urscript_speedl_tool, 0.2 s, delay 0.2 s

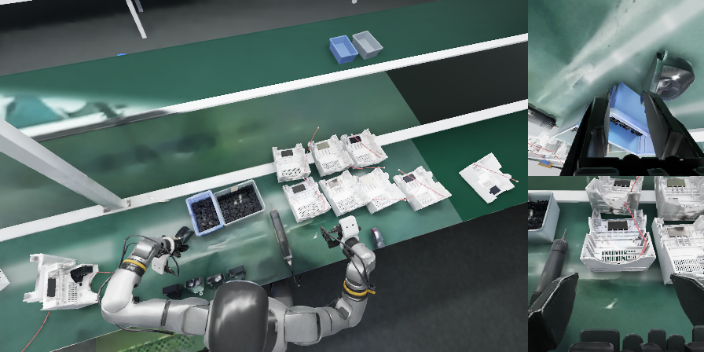R 257 858 216, -29 61 73, 94 4 34, 82. L -277 953 158, 32 93 19, -87 21 45, 28. Camera 1031, 2 91 42, 100 -2 0

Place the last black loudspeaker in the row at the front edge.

speedl(in_tool([0.000, 0.000, 0.000, 0.00, 0.00, 0.00]), a=5) # right
rq_move(0) # right
speedl(in_tool([-0.003, 0.021, -0.005, -0.10, -0.17, 0.18]), a=5) # left
rq_move(165) # left
